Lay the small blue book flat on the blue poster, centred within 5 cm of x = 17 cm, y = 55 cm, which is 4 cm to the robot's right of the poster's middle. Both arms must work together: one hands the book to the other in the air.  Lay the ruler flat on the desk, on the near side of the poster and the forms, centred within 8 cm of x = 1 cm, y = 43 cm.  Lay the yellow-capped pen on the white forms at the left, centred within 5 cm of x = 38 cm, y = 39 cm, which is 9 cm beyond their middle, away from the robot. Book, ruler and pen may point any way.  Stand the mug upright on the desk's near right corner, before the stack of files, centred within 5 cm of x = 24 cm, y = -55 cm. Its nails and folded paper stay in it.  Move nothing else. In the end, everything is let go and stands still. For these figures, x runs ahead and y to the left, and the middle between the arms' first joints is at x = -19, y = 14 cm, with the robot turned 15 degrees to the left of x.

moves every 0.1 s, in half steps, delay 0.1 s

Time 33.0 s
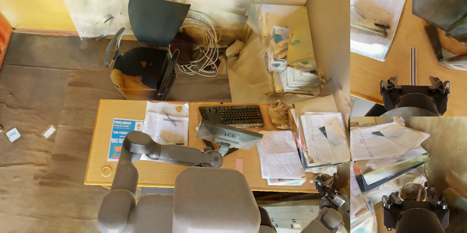C568 R701850306540560569586500450080e597778201 L539862326495599511597502526089e455760322

hold
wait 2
R498484496
R495466491
R494436485
R493416481
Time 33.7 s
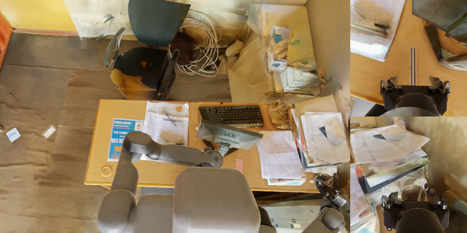C568 R700844305540560569587500450080e597777199 L539862326495599511597502526089e455760322

R496424484
R498444488e506470468
R498474492e507478478
R499492494
hold
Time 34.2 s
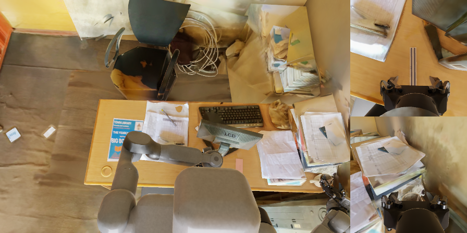C568 R699832302540560569586500450080e597772193 L539862326495599511597502526089e455760322

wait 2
L498512505
L496522509
L496520505
L496518500
L497518499
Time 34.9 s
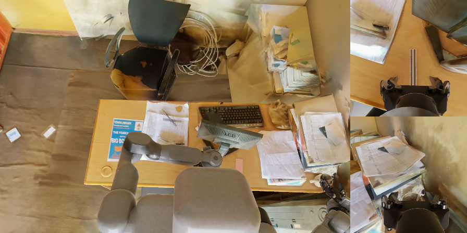C568 R699832302540560569586500450080e597772193 L538865328495599511597501526089e455761322

L497520499
L499518498
L499516498
L500518496
L500514496
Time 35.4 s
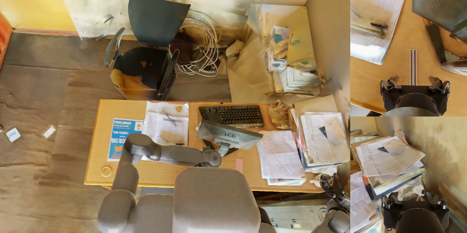C568 R699832302540560569586500450080e597772193 L538869328495599511597502526089e455762321

L499508494498500501460
L500504496500500500460
L500504496500500500460
L498502496500498500460
L496502497498498501460
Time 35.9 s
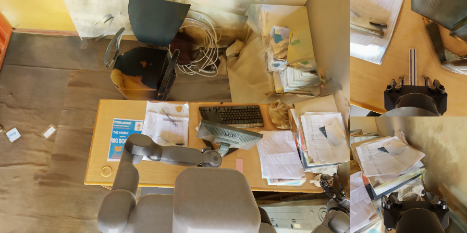C568 R699832302540560569586500450080e597772193 L539869328495599511596502526035e456762321

L495502496498500501466
L496502497500500500480
L498502496500500500480
L498502496500500500480
L498502496
L498502496
L498502496
L496502497
L497502499
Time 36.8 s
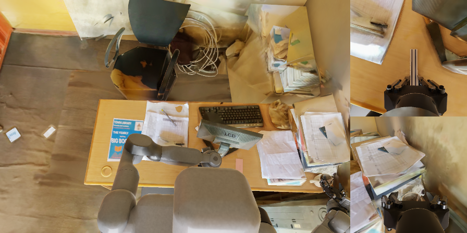C568 R699832302540560569586500450080e597772193 L538869328495599511597502526021e455762321

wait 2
L497494499
L495484498
L486470498500504500490
L478462498500508500490
Re513482491 L464464496500516500490
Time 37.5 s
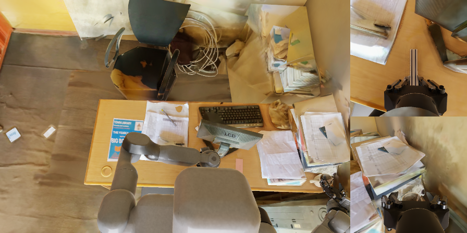C568 R699832302540560569586500450080e597771192 L535864328495599512597502524021e451760322

Re516480487 L456468494499524498490
R499498503496498500509 L444482493500530500490
R499490507493500504509 L441492490500536500490
R502472517488502508507 L437498488498538501490
R506454524486502507500e554460504 L436498490500536500490
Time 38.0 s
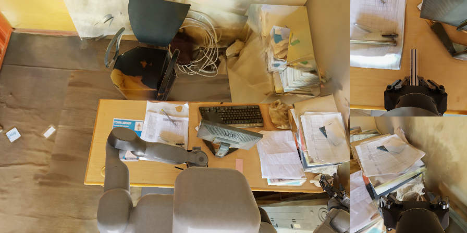C568 R698831302538566565586502448088e604765191 L521860326498599512600502495021e437752325

R507434535482502509500e594410499 L439498491500536500490
R504432534474502511500 L438498489500536500490
R502452526481496503500 L461498495500522500490
R501460524479492504500e593358526 L461498493500522500490e460486492
R502454526478500514500e602320553 L451498492500532500490e446480487
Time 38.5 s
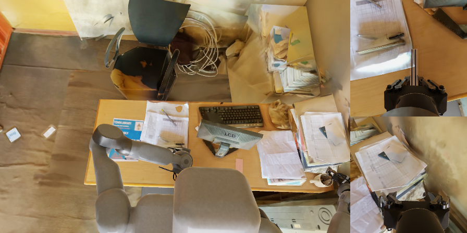C568 R698818309532577555583505445088e624741195 L510860325503599512594502467021e423744325

R513450543476490506500 L432502490498534501490
R511468546481484503500 L436498490500536500490
R514488545492480502500e543422570 L433498492500536500490
R517502550497474499500e534446566 L435498488498536501490
R518518543499470498500 L435498491499536503490
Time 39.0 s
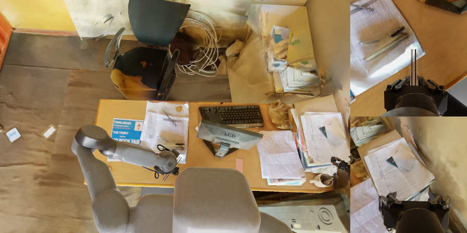C568 R700810321520584551590504458088e639715209 L493861322506599511578502438021e410735322

R519518549504468498500 L435498491500536500490
R520520548506470499500 L435500491500536500490
R520520551506470499500 L432500490499534503490e483436502
R520522551505470497500e520496582 L435500491500534500490e496430509
R520520552505470497500 L432498495501536502490
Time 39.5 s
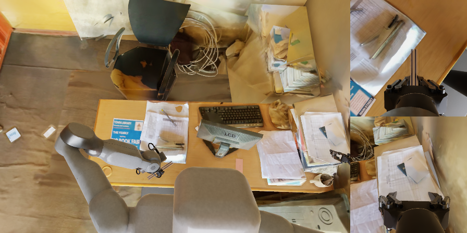C568 R703813335504579561599505486088e645712226 L478860319510599508552502415021e402723320

R518526547504472498500 L427502490499534503490
R520526548503474496500 L435502491498532501490
R513520529501484497500 L460502496501518502490e513462511
R511520526499490498500 L469510500501510502490e523472518
R512520528499492498500 L468516499500514500490
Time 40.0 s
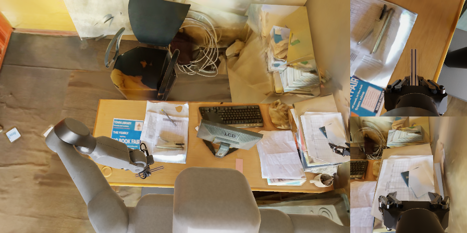C568 R705816345492576564600505505088e647714246 L466861317511599506531502405021e401713320

R513520529499492498500 L461518498501512502490
R506514515499494498500 L479508502
R508514507 L488508502
R507510510 L490512503e510500506
R506510512 L486516498498502501490e511502508
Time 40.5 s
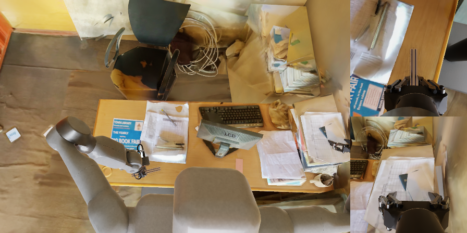C568 R707819350491576564599505509088e646718256 L460865317511599506526502404021e403712321

R505510509 L487514498
R505510506499498498500 L491512500
R505506504 L495508498
R505508504 L495508498
R505506506 L495510498
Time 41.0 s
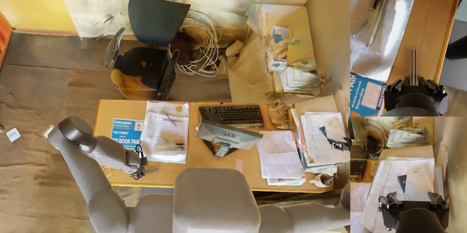C568 R708821353490576564599505510088e645720261 L458867316511599505525502403021e404713321

R503506505 L494510497
R504504503 L496506497
hold
hold
hold
